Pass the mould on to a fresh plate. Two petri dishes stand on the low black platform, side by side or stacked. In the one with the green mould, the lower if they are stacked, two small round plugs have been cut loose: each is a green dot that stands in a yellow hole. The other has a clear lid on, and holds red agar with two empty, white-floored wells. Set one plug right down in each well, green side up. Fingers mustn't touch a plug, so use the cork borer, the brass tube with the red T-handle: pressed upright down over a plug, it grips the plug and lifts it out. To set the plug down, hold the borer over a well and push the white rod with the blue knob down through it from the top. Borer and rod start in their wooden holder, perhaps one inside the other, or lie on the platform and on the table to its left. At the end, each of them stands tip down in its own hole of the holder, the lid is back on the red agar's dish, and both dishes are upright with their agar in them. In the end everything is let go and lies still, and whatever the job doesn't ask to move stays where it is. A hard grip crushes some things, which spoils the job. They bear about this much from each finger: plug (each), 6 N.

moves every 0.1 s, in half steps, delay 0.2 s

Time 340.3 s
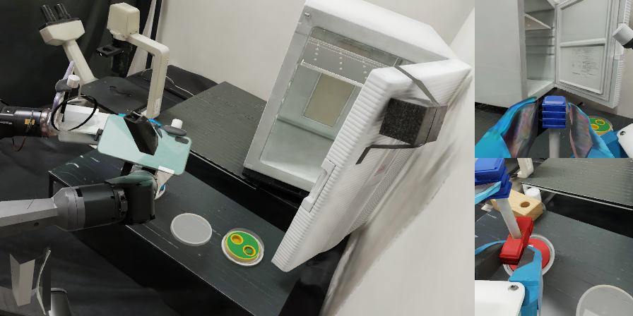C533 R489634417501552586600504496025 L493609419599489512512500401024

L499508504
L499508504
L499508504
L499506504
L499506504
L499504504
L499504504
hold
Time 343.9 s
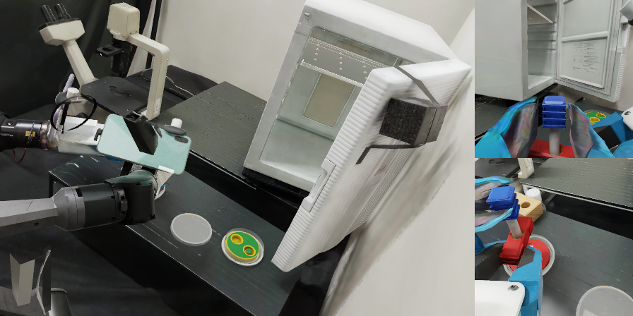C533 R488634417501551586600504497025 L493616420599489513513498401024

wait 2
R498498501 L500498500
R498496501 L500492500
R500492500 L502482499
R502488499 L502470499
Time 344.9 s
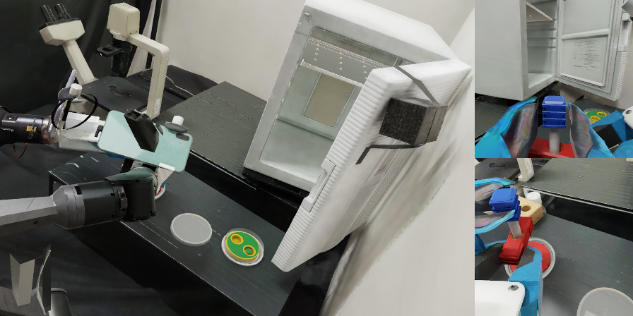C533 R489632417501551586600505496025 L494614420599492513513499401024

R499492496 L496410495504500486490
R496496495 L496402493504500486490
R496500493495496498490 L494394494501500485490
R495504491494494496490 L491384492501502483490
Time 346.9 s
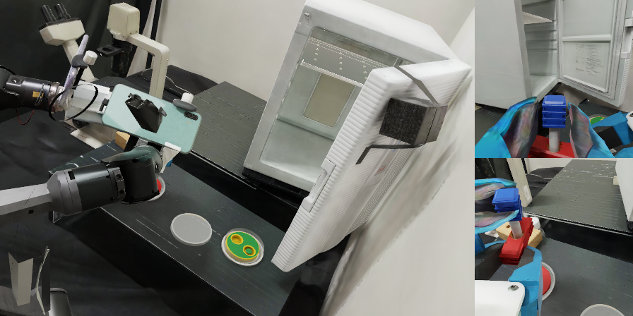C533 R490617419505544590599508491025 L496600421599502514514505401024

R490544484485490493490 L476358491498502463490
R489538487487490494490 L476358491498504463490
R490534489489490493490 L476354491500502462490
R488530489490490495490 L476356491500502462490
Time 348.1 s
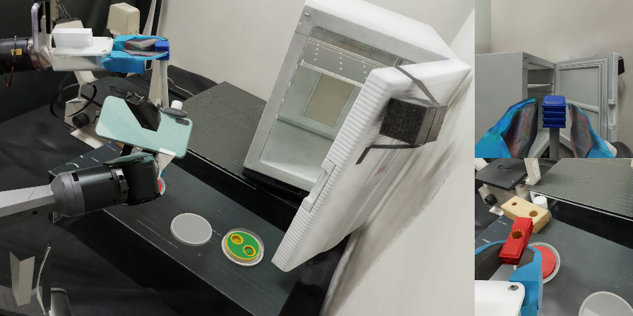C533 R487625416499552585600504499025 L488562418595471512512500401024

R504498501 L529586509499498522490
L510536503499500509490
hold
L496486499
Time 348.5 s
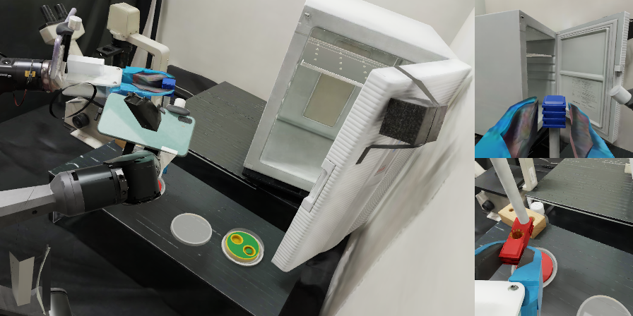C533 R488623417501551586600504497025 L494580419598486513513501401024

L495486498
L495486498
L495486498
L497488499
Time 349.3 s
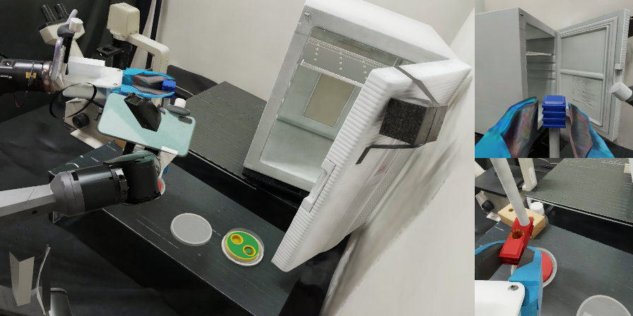C533 R488623417501551586600504497025 L494580419598486513513501401024

hold
hold
hold
hold
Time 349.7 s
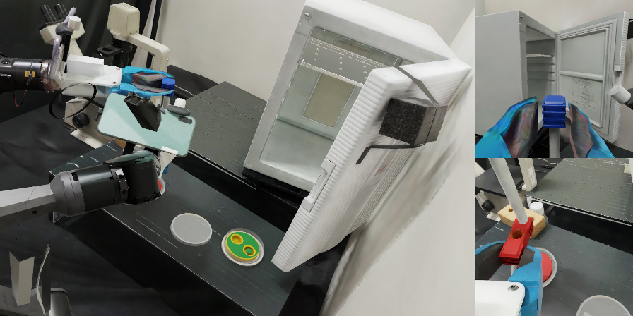C533 R488623417501551586600504497025 L494579419598485513513501401024

R515504495496506501490 L487504505501496502490
R528508490492512503490 L473508509499494503490
R553512482489524504490 L448518516498490507490
R574512475484534503490 L432528517498490511490
R562508479488528502490 L448530514499492511490
R568504475490530501490 L446538510498492513490
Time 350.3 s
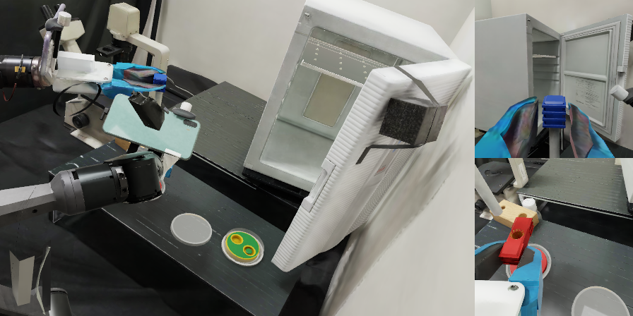C533 R492625415506554584599506489025 L488579421598485516517500401024

R573502473490534501490 L440550510498492513490
R562500477492528501490 L450548509498494513490
R569494472494532500490 L474534505497498510490
R574490468495534498490 L494522500501500508490
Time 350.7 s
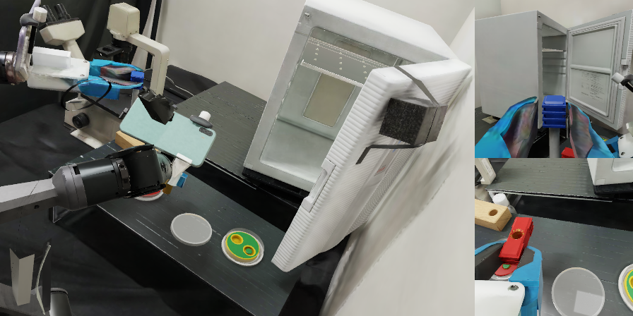C533 R503626411520559578595507471025 L477582422597489521521500402024

R564488472497530497490 L500518500500500506490
R572488469499532496490 L502518499
R579488465498536494490 L502518499
R568488470498530494490 L502518499
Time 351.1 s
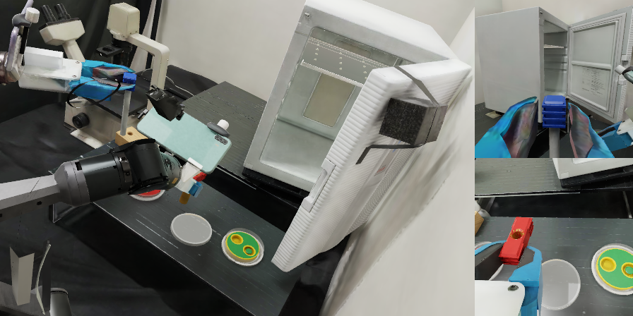C533 R513626407532562572589507455025 L475584422597491521521500402024

R573488467500532494490 L502514499
R579490465502534493490 L502510499
R568492470502530493490 L502504499
R572494465503532490490
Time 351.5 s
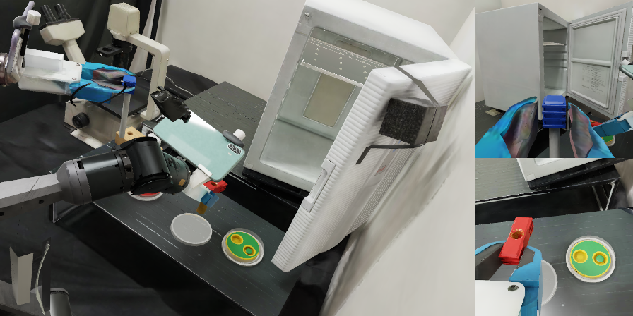C533 R523626402544562565580506440025 L475585422597492521521501402024

R578502461503534490490
R567502467501530491490
R570494463504530488490
R572490463507530485490
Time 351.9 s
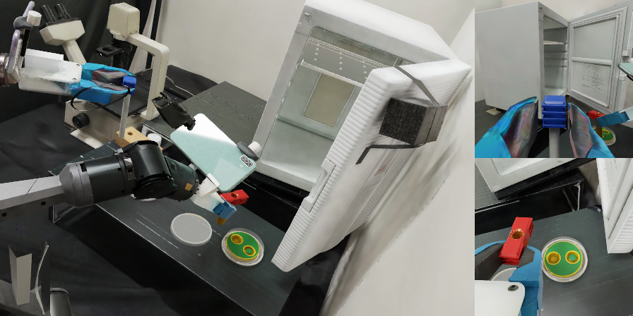C533 R534626397557560557568505427025 L475586422597493521521501402024

R560488471507524485490
R552490474507520485490
R547492476505518484490
R536490481504514486490
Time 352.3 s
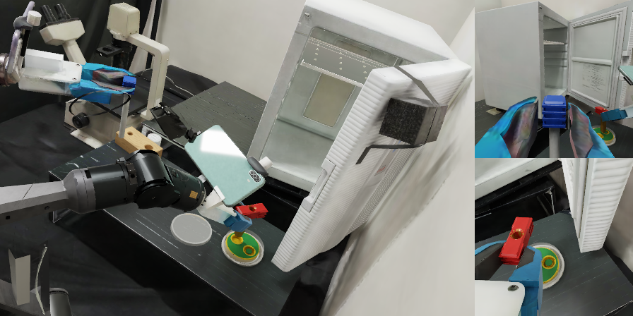C533 R544627392568555549556505417025 L475586422597493521521501402024

R525496487502508489490
R514500493501504489490
R509504497501502491490
R506502500501500491490
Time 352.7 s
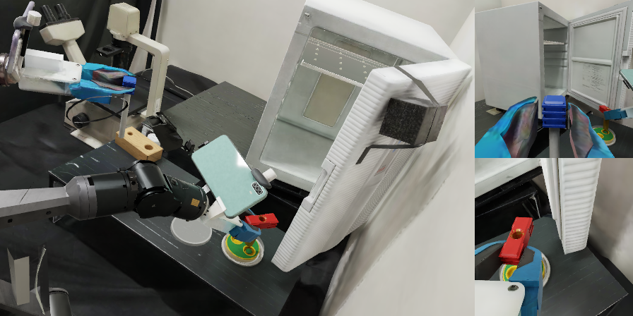C533 R549629389573552544549505413025 L475586422597493521521501402024

R506498500499500492490
R504496501499498492490
R504496501501498491490
R504494501499498492490
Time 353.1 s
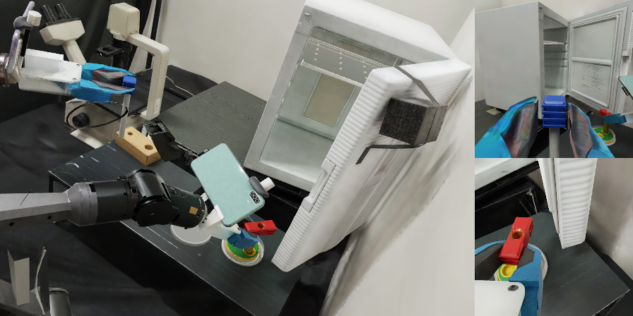C533 R550633389574552543548505412025 L475586422597493521521501402024

R503492501499498492490
R502492499498500494490
R502492499498498494490
R501490497
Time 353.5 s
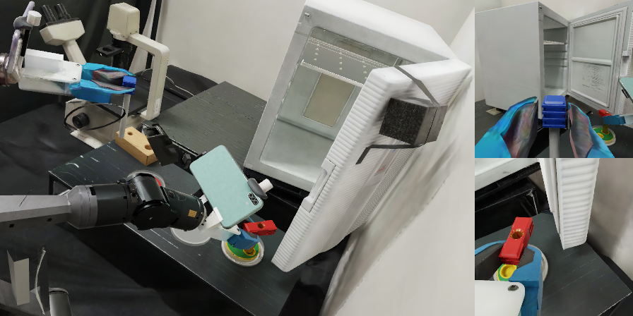C533 R550634389574550544548505413025 L475586422597493521521501402024

R499490498498498494490
R500492500
R502492499
R502492499
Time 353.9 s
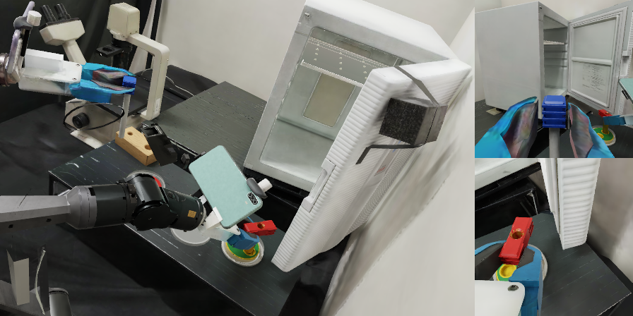C533 R550634389574550544549504413025 L475586422597493521521501402024

R502492499
R503494501
R501496502
hold
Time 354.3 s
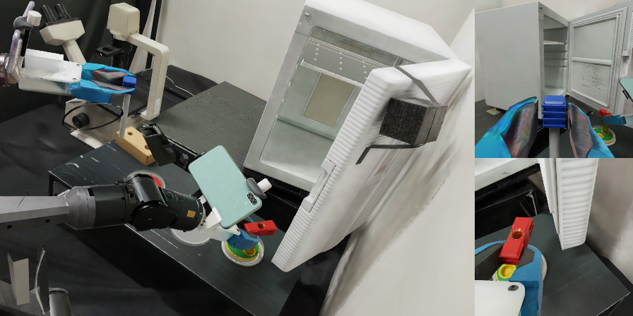C533 R550633389575549544549504413025 L475586422597493521521501402024

hold
hold
hold
R500500500
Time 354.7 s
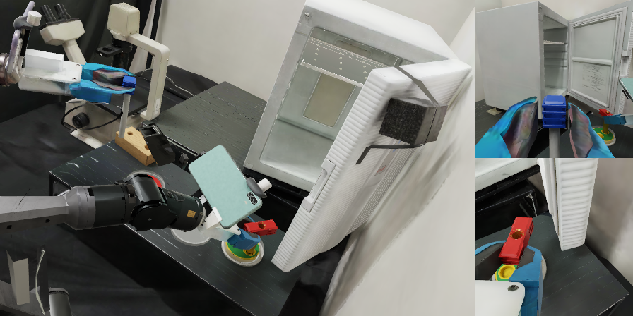C533 R550633389575549544549504413025 L475586422597493521521501402024

R500502500
R500504500
R500508500
R500512500
R497512499
R497512499
R498512501
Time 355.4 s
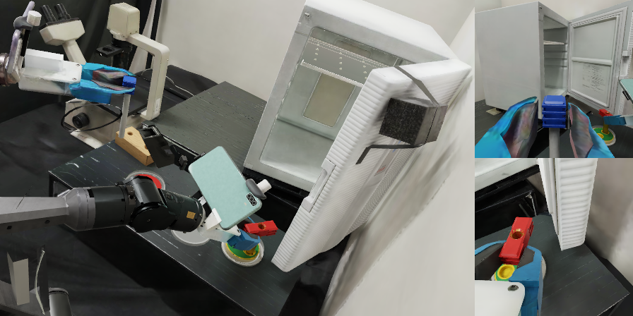C533 R550634389575549544549504413025 L475586422597493521521501402024

R498512501
R498514501
R500518500
R498524501
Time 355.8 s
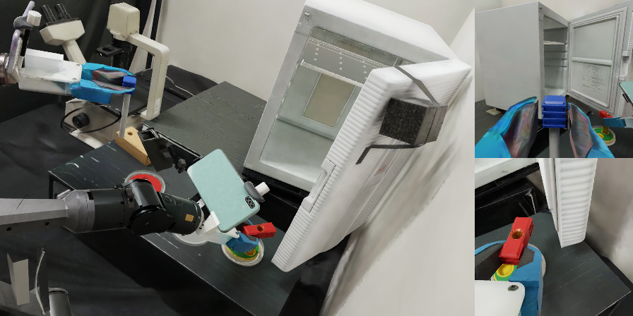C533 R550635389576548544548504413025 L475586422597493521521501402024

R497530499
R496534499
R496534499496500506490
R493528498496500506490
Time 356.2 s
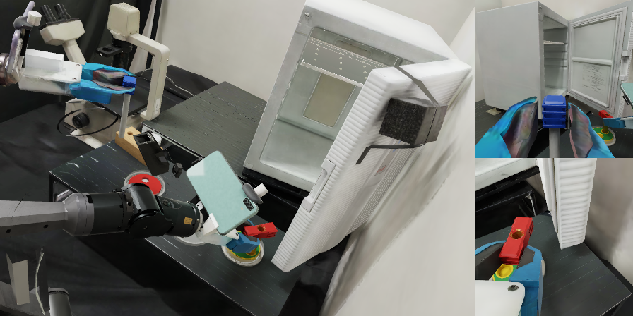C533 R551635389577546545548504413025 L475586422597493521521501402024

R492524496496500508490
R492516496496500508490
R492508496496498508490
R493510498494498508490
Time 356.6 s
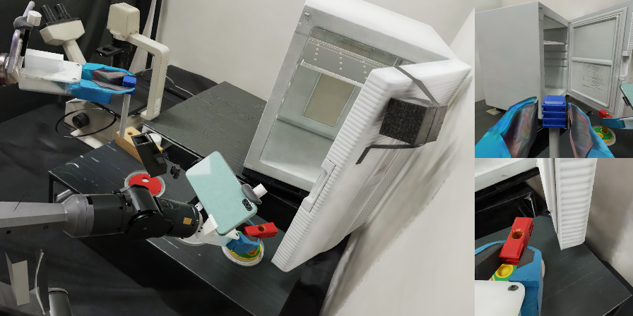C533 R551635389577545545548504413025 L475586422597493521521501402024

R493510498496498506490
R495512498498500505490
R497512497
R497512497
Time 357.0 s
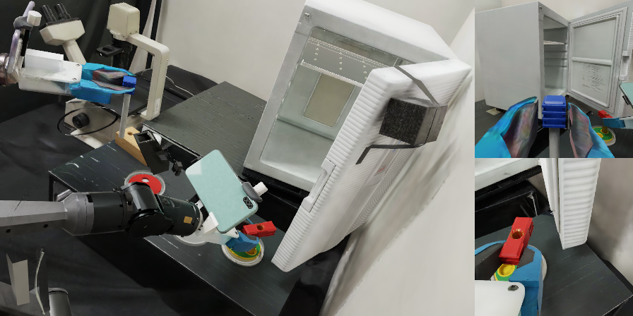C533 R550635390576547545549503413025 L475586422597493521521501402024

R497512497
R497512497
R497512497
R497510499
R497510499
R497508499
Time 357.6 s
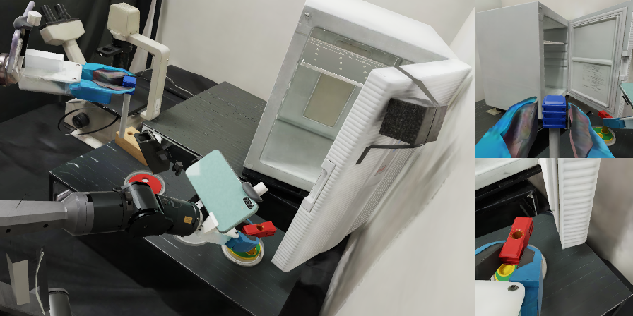C533 R550635389576547545549503413025 L475586422597493521521501402024

R497508499
R497508499
R497508499
R499508498
R499506498
R499506498
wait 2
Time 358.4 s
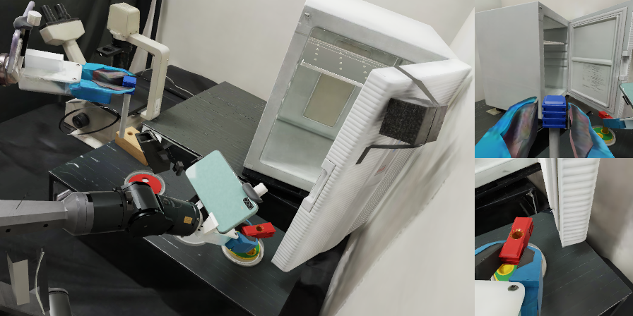C533 R550636389575548545549503413025 L475586422597493521521501402024

hold
R503496501
R503492503
R503484503
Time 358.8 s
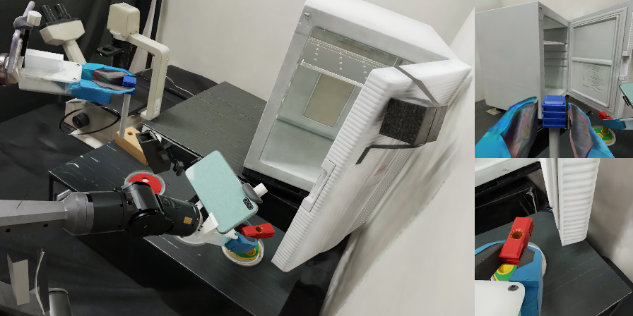C533 R550636389575548545549503413025 L475586422597493521521501402024

R505476502
R506462504
R506446504
R506430504501500497490
R504420505
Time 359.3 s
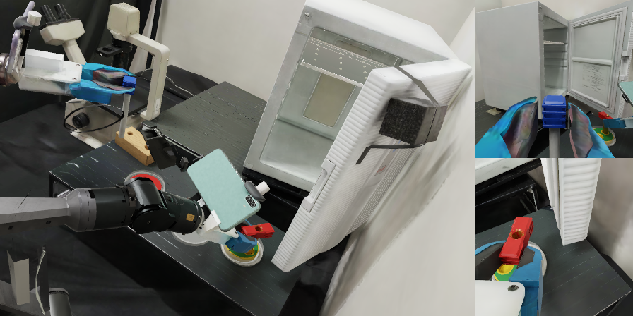C533 R549635389574551544550504413025 L475586422597493521521501402024

R493442511496490501490
R482466515492484507490
R463488527489472510490
R450496540489464512490
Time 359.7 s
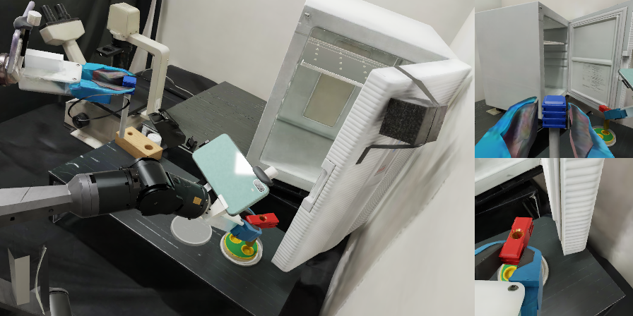C533 R548628389571554545551503414025 L475586422597493521521501402024

R445486548494458506490
R443472555499454503490
R440462559503454497490
R437460562507454496490
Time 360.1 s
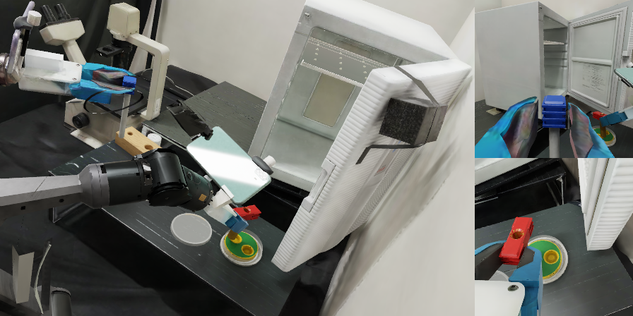C533 R540630395556563554567503426025 L475586422597493521521501402024

R459466546506468494490
R456470545506470494490
R449474549506468494490
R454476545506472494490
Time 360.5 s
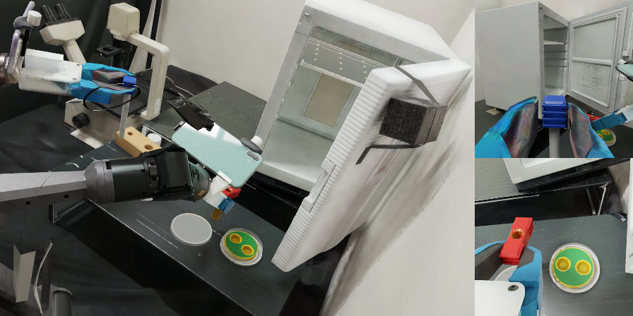C533 R530627403541563566583504444025 L475586422597493521521501402024

R445478550509470495490
R438480555509468495490
R438484555509470495490
R429490552509470497490
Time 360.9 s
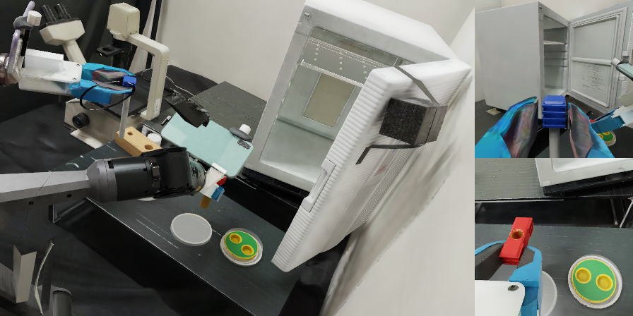C533 R522626409531560573591504458025 L475586422597493521521501402024

R423492547509470497490
R423490545511470496490
R419486542511468496490
R416482539513468495490
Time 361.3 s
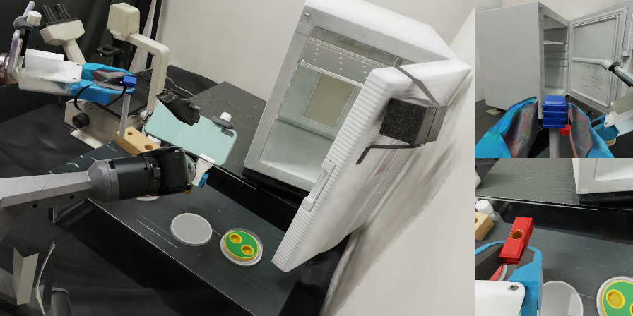C533 R510626417518558579597505475025 L475586422597493521521501402024

R417480535513470495490
R417488530513472495490
R417492528513472495490
R439502521513480495490 L512500504
